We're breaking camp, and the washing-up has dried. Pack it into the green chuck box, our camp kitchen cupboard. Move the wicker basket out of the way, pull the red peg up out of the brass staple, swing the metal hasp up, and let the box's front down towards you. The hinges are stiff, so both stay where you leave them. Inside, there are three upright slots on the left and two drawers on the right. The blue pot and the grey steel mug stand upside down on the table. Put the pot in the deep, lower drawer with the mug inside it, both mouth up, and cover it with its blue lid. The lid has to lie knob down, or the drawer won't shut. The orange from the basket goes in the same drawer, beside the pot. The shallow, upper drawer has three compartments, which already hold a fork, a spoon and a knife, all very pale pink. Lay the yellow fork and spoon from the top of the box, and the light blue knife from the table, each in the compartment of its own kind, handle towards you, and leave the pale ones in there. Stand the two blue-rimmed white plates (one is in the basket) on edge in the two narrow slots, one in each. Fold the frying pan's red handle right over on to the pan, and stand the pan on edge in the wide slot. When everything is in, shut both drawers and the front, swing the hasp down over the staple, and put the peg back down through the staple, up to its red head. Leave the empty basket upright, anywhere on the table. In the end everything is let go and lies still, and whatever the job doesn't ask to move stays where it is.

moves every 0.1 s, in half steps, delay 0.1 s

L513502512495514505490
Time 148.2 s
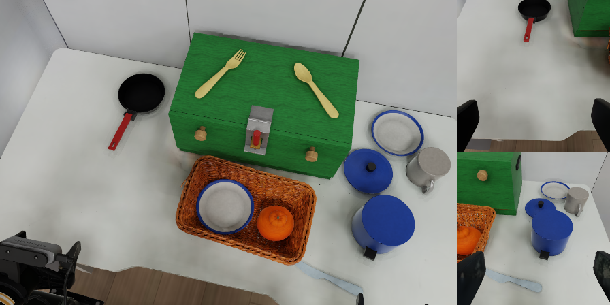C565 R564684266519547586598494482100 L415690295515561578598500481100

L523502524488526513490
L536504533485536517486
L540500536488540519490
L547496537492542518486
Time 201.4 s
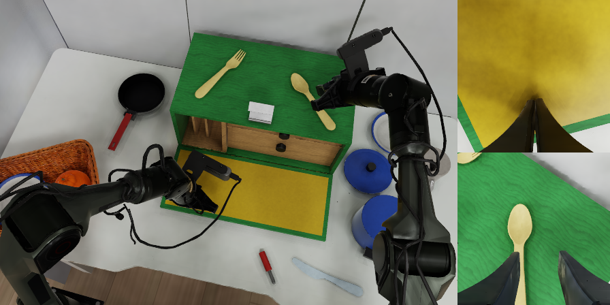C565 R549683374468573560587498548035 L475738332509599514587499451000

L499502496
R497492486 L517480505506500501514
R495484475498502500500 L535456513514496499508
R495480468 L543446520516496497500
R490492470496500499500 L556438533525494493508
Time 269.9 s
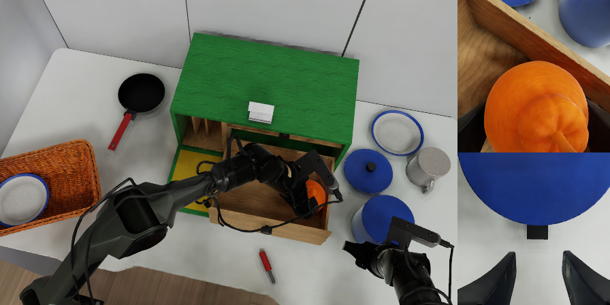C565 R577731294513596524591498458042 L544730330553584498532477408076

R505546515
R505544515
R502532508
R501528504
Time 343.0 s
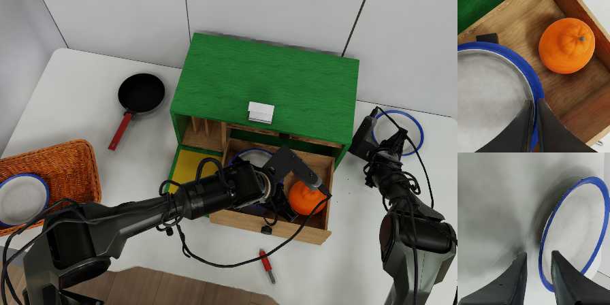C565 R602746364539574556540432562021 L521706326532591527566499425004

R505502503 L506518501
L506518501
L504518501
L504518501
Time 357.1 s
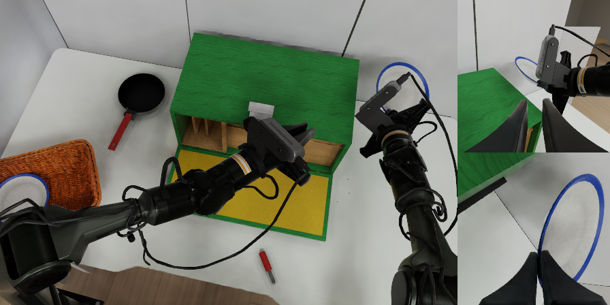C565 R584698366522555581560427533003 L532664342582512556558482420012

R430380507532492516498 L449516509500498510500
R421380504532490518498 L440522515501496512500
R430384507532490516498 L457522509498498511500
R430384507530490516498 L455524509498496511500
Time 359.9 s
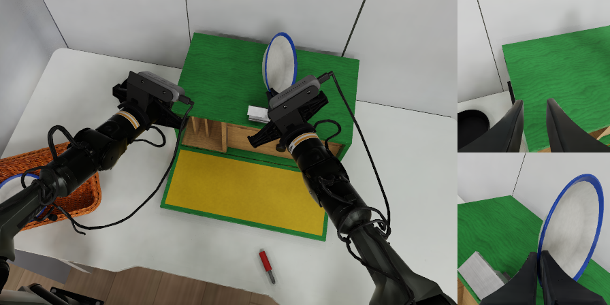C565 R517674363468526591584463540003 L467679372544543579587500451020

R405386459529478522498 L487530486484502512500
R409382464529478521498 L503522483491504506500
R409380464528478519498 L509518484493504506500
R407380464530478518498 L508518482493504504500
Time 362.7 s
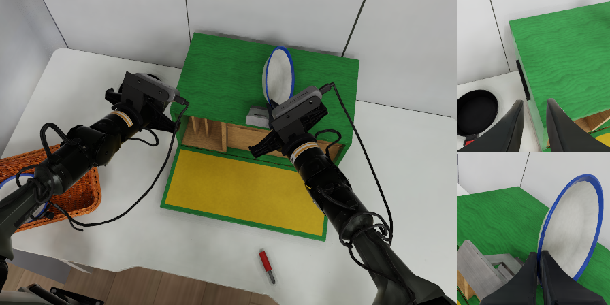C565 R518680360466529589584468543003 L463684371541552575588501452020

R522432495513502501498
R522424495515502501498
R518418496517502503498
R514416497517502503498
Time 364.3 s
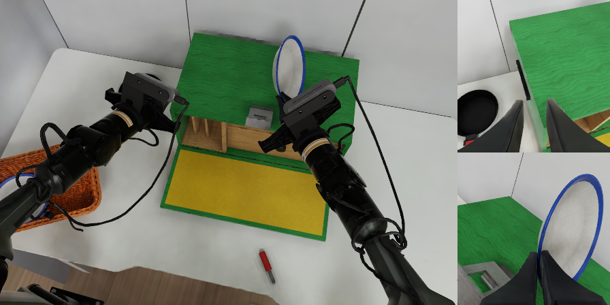C565 R522671359467525591585465540003 L463684371541552575588501452020

R476460495512494510498 L465522499488494509500
R464442493519492514498 L449530500482490512507
R451432490522490516498 L443532500481490514507
R440442488519488514498 L436534495481488514500
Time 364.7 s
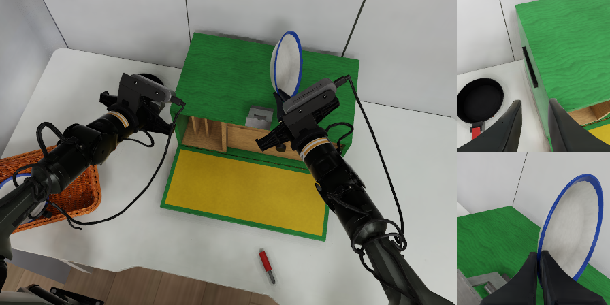C565 R519667359464519591585467540003 L458688370536559572589502454024

R436456487513488514498 L427534493481486514500
R434468487511488514498 L422534490481486516500
R431482482507486513498 L421542484479484517500
R426494479503486514498 L420548478477484517500
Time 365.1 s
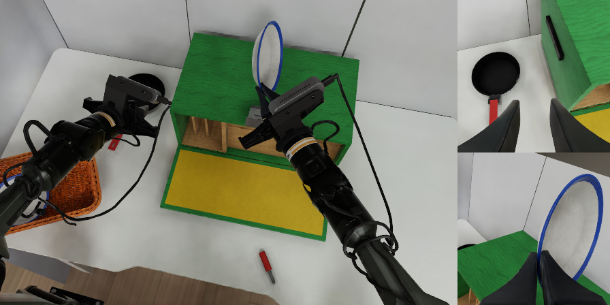C565 R510660357458510590585470543003 L447693369526569567591504460026

R423504475501486512498 L419550474477484515500
R443508481500490508498 L441534482484488512500
R451516473497490507498 L443534479486488511500
R451528463495490507498 L435536475486486513500
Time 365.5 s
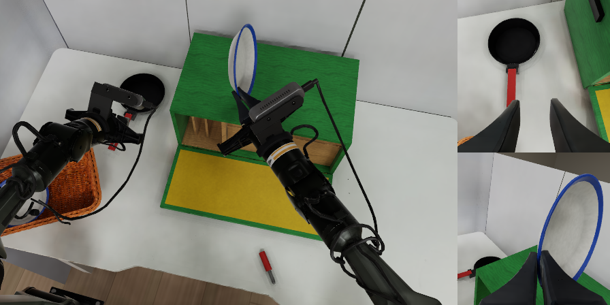C565 R499658353451506587584475548003 L436700365516578560594507466026

R445536452493488508498 L426546469482484514500
R459526462495492505498 L442536477486488511500
R467524458497492505498 L443536473486488511500
R471528451497492507498 L439536470484486512500
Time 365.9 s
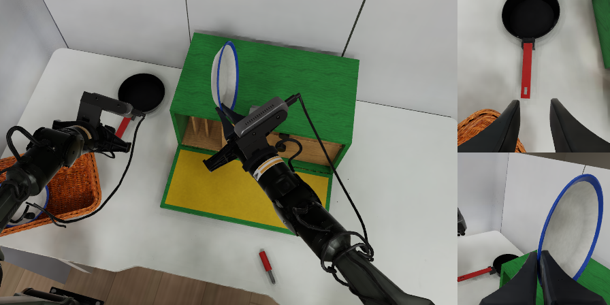C565 R492663347447508584582480553003 L427706360508583555595510471026

R467536441495490507498 L427544462482484514500
R474530454497492505498 L443534471486488511500
R474532456495494505498 L444534469484488512500
R474538454495494505498 L441536463482488512500
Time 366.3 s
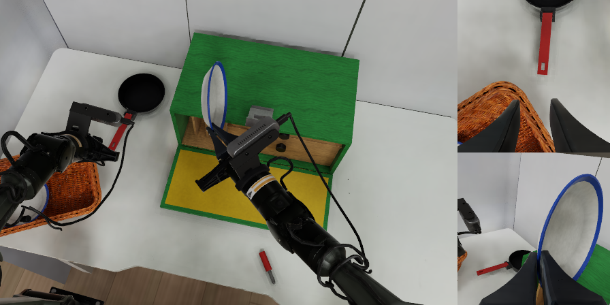C565 R488668339443509582580484557003 L418712355499588548596513477026

R470546445493492506498 L431544455478484513500
R477536460497494505498 L447536464482488510500
R476538462495494505498 L449534462480488510500
R471544461495494505498 L444538457476486513500
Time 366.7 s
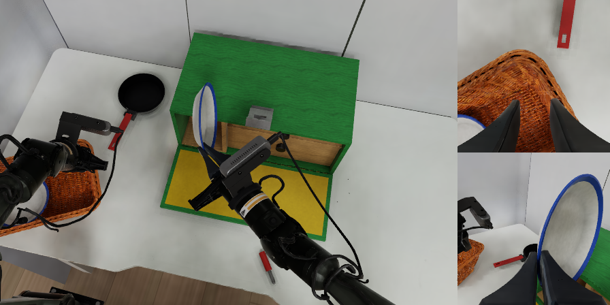C565 R484674332440510579579488561003 L410716350492592539597516481026

R466558454493494506498 L436546448472484514500
R461574459491496504498 L434548440468484515500
R458584466489496504498 L434546438466484513500
R462578473490498502498 L441540443468486513500
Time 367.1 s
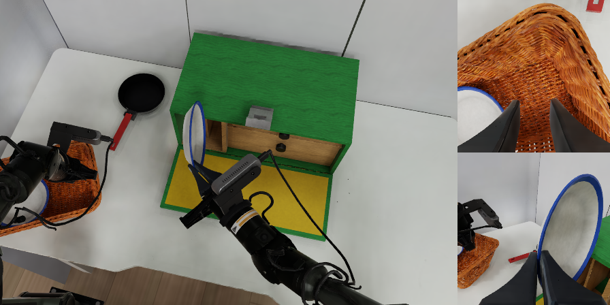C565 R478681325438511577577494563003 L401722342484595526597520486026

R463580481490498502498 L445536440466486511500
R465584489490500502498 L446534438464486512500
R470580494490502502498 L451530441466488511500
R476584501489504504498 L465518460477492507500
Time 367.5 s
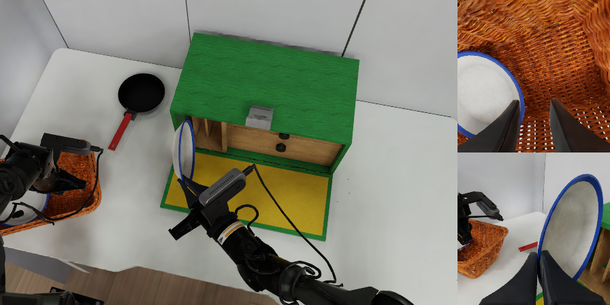C565 R472693323437514577577498564003 L394727334478597509597523490026

R480582510489504506498 L479510478487496505500
R482574514491504506498 L487506488493498504500
R486548511495504505498 L491506494495500503500
R488534511498504509498 L492506493495500503500
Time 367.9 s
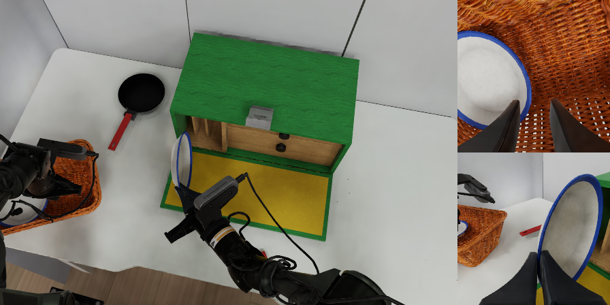C565 R469707325439519577579504561003 L391728331476597504597524491026

R488530511498504511498 L492506493
R488530511498504511498 L492504493
R489530508498502509498 L495502497
R491524506499502506498
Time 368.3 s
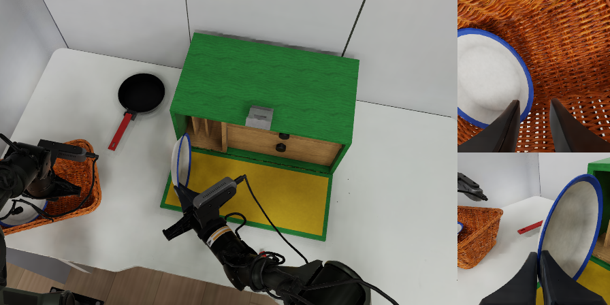C565 R468711327440517578580508559003 L390729330475597502596525490026

R491520504499502506498
R491520504
R491520504499502506498
R493520504
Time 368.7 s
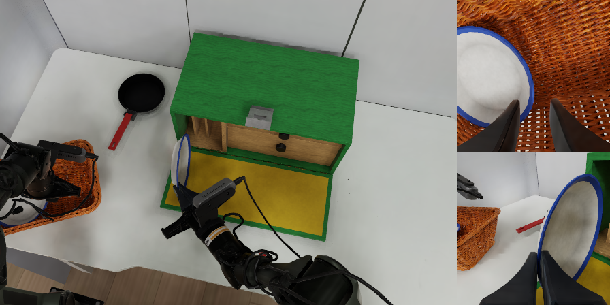C565 R467714328441516579581510558003 L390729330475597501596525490026

R494514501
R496510499
R496506499
R496504499
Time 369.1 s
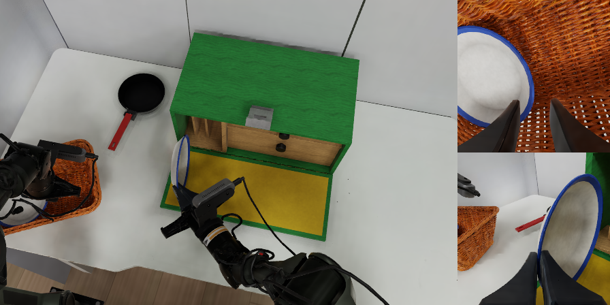C565 R467716329442516580581512557003 L390729330475597501596525490026

R497504496
R497504496
R497504496
R497504496
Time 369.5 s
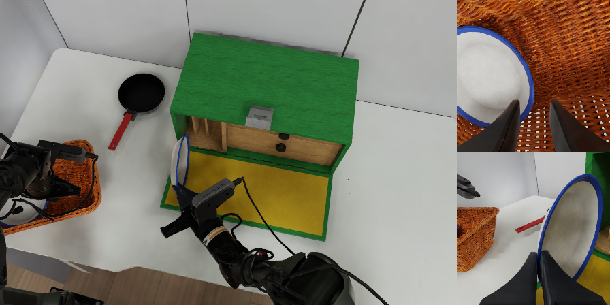C565 R467716329442515580581512557003 L390729330475597501596525490026

R498502498
R500502498
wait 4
R501506504498500502498
R502508508496500503498
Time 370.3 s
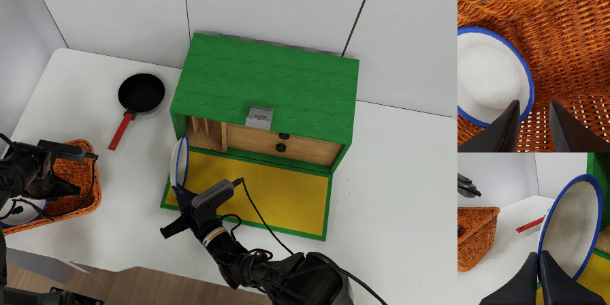C565 R466716329441515580581512557003 L390729330475597501596525490026

R502508508
R501502514
R502498518
R504498520
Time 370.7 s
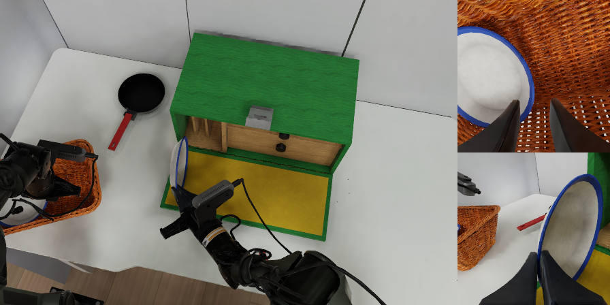C565 R466717329441515579581514557003 L390729330475597501596525490026

R504500520
R504504520
R504504520
R504504520
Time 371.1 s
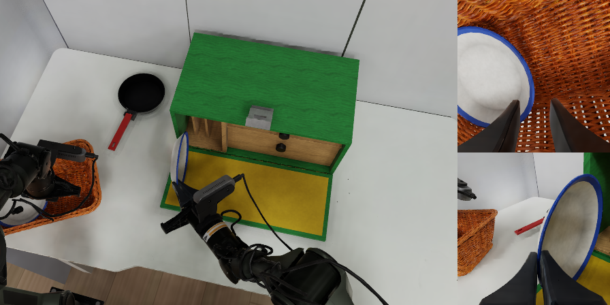C565 R466717332441514579581514557003 L390729330475597501596525490026

R504504520
R504504518
R504504520
R505504522
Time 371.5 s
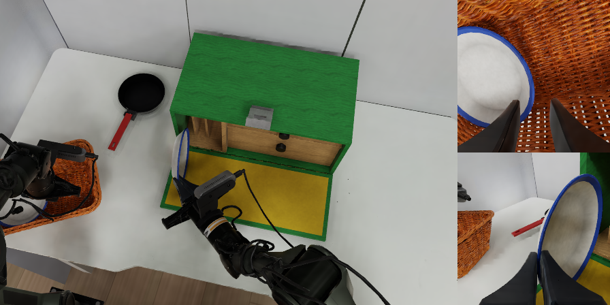C565 R467717334441514579581515557003 L390729330475597501596525490026

R504504520
R502504520
R502504520
R502504520
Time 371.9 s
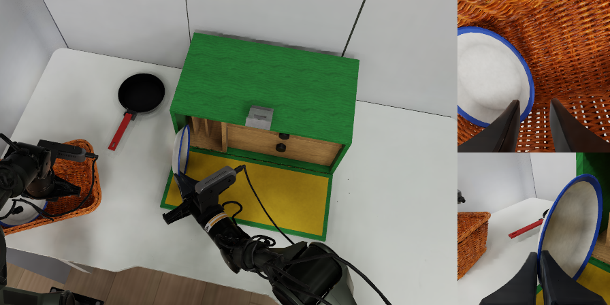C565 R467717337441514579581515557003 L390729330475597501596525490026

R502504520
R503502522
R502502520498502498498
R502504520
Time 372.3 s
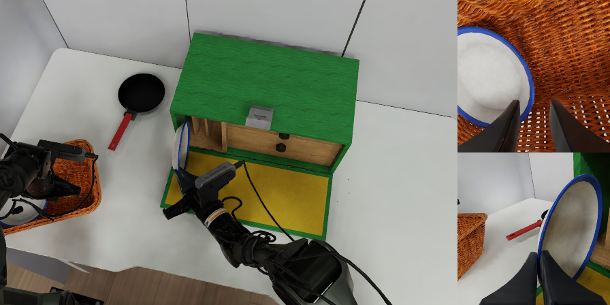C565 R467717339441514579581515557003 L390729330475597501596525490026

R502504520498504498498
R502504520498506498498
R503504522498508498498
R503502524500508498498
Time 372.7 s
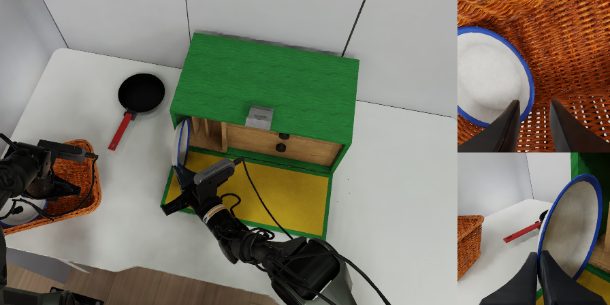C565 R466717342442514580581515556003 L390729330475597501596525490026

R505502523499508496498
R505502522499506496498
R505502522497506496498
R504504520498506498498
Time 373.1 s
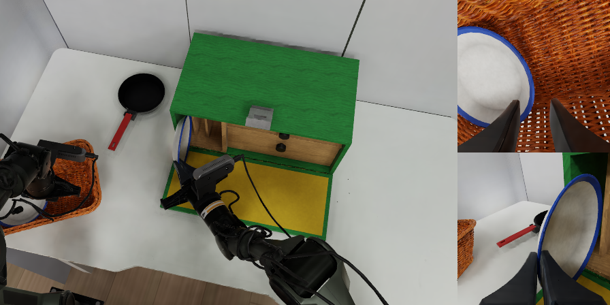C565 R466717345445514582583515553003 L390729330475597501596525490026

R505504522500506498498
R507504523
R509504523
R509502523
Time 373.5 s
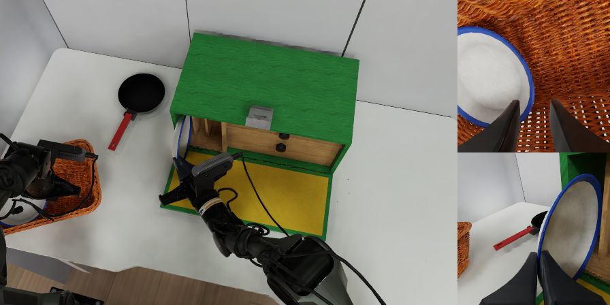C565 R466717347446514583584516552003 L390729330475597501596525490026

R507502523
R508502521
R508504521
R506504521
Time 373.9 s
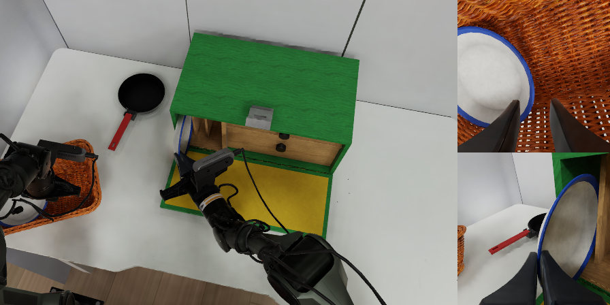C565 R466716350447514584585516551003 L390729330475597501596525490026

R506506519
R506504521
R506504521
R508504521
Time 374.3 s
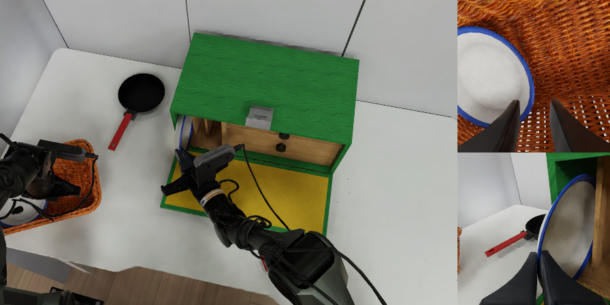C565 R467716352447514584585515551003 L390729330475597501596525490026

R508506521
R506504521
R506504519
R506504519
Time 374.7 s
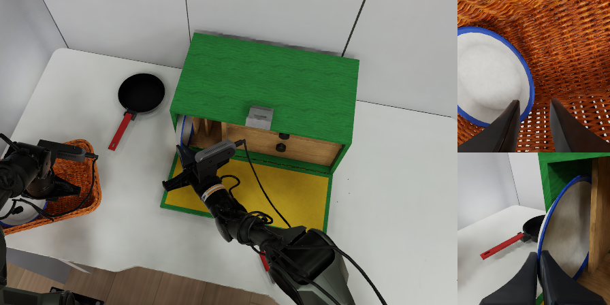C565 R467717355447514584585515551003 L390729330475597501596525490026

R508504521
R508504519
R508504521
R506504521
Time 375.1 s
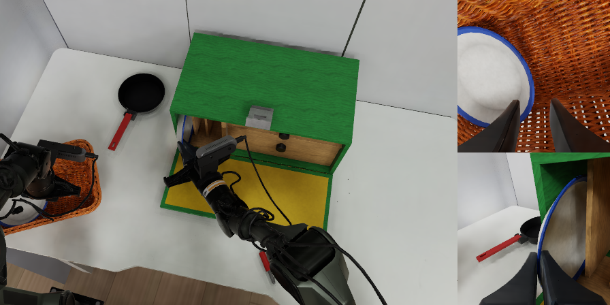C565 R468717357447514584585515551003 L390729330475597501596525490026

R506504519
R507502515
R507502513
R504502511
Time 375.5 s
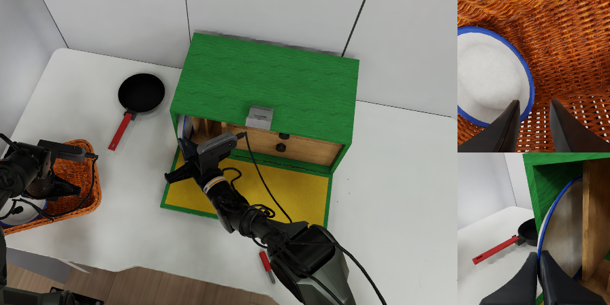C565 R468717359447514584585516551003 L390729330475597501596525490026

R504502509
R504502507
R505502505
R505502505
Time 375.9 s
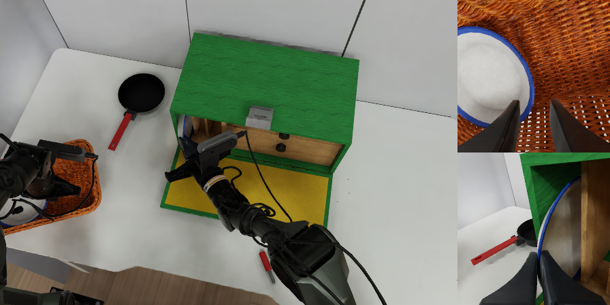C565 R468717360447514584585516551003 L390729330475597501596525490026

R503502504
R503502504
hold
hold
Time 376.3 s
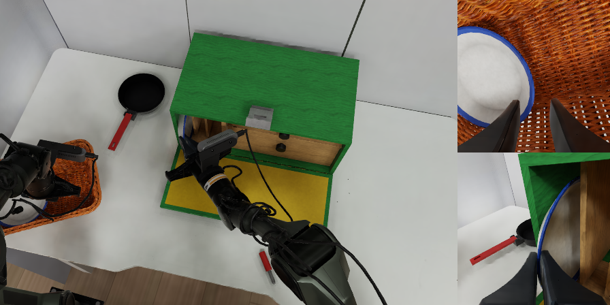C565 R469717360447515583585515551003 L390729330475597501596525490026

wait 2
R502500500500502500514 L487512497496500501500
R502502500500502500513 L476524493495500503500
R502500500500502500509 L474534493495500503500
L479540496
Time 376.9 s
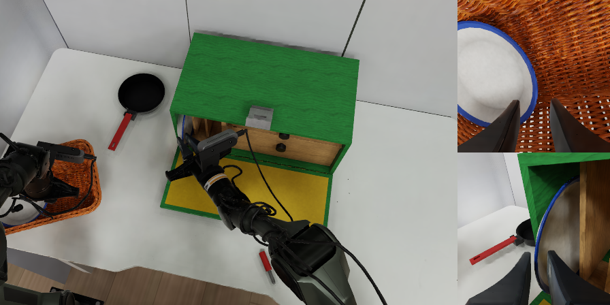C565 R469717361447515584585515551015 L388731329474597498596525491026

R515498476502500498500 L485544497
R531496453501498496500 L489546496
R541494440506492489500 L491546496
R542488438511488483500 L491546496
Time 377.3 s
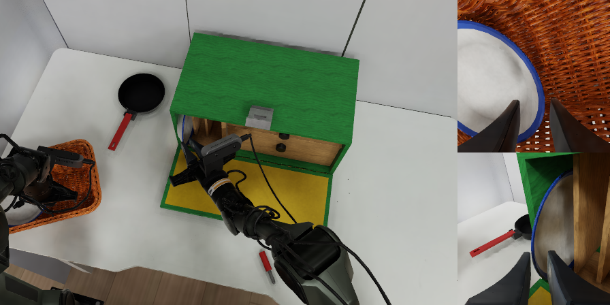C565 R472718356448517583585514551015 L386737329473596497596526490026

R539486441515480474500 L495532497
R537488443518476468500 L497518496
R538490445519472463500 L499508496
R539490445520472461500 L499506494
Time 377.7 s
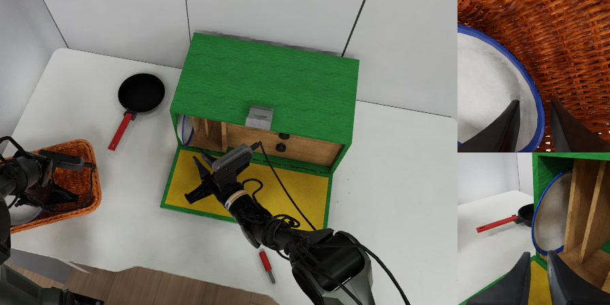C565 R480717347442521579581498559015 L385741329473596498596526490026

R542488446518472461500 L501506494
R542490448518472461500 L501506494
R545490450518472459500 L501504496500500498473
R547492451518472459500 L500502498500500498474
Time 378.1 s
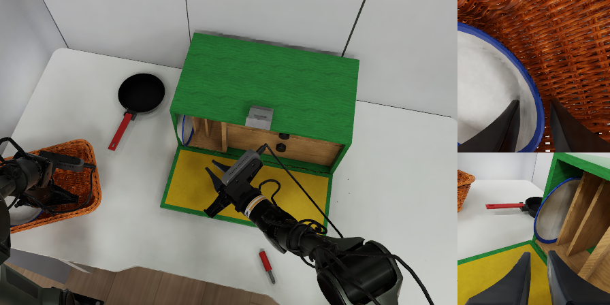C565 R488715340436525572568476569015 L385741329473596498596526490020

R547492451518472459500 L500490500500502500485
R547492453518474459500 L502480500500502500486
R549492453518474459509 L502470498498500498486
R549494453518476457509 L502466498498502498487
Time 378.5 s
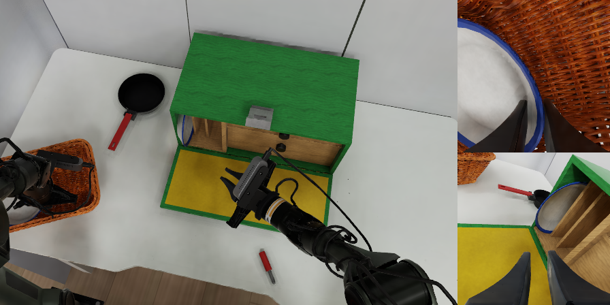C565 R496712334432532566551455574017 L384739329473596499596527490012

R549496451518476457505 L504464499498500498489
R549500449518476457500 L504464497498500498492
R549502449520476459500 L505458497497498496493
R549502449520478459500 L509454496497498496495
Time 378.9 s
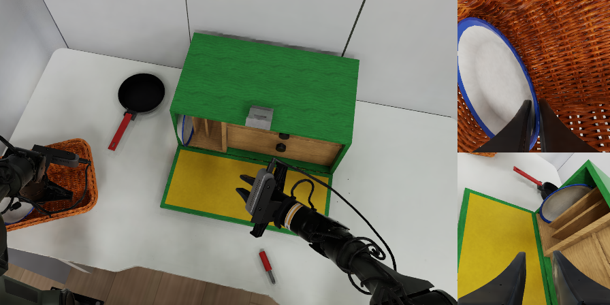C565 R505710327432540562529437572024 L383733329472596499595528489005

R547502451518480461500 L511444496
R542504456515482466500 L509438496
R535506464512486471500 L506436501
R521508475506492482500 L505444503
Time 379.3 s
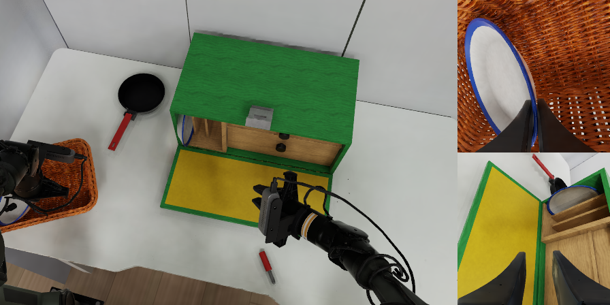C565 R514709321435547559505424565024 L384725328473596497596527490003

R509508484500496490500 L505452503
R504508489 L505458503
R502508491 L507464503
R501506494 L507468503
